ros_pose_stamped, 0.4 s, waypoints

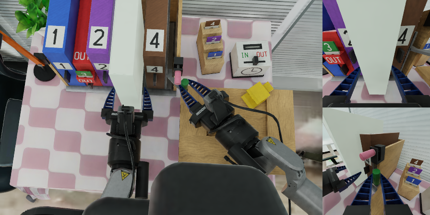R 398 -19 178, 72 67 -21, 68 -73 0, 20. L 394 141 112, 99 1 -17, 1 -100 0, 84. Camera 96 33 1106, 25 1 -97, 5 -100 0
right_pose: {position: {x: 0.3984, y: -0.0185, z: 0.1783}, orientation: {x: -0.723, y: -0.283, z: -0.586, w: 0.232}}
right_gripper: {position: 0.0203}
left_pose: {position: {x: 0.3940, y: 0.1412, z: 0.1118}, orientation: {x: -0.764, y: -0.002, z: -0.645, w: 0.004}}
left_gripper: {position: 0.0836}

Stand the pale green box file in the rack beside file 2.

right_pose: {position: {x: 0.3999, y: -0.0215, z: 0.1783}, orientation: {x: -0.724, y: -0.281, z: -0.587, w: 0.228}}
right_gripper: {position: 0.0078}
left_pose: {position: {x: 0.3622, y: 0.1414, z: 0.1068}, orientation: {x: -0.758, y: 0.000, z: -0.652, w: 0.006}}
left_gripper: {position: 0.0845}
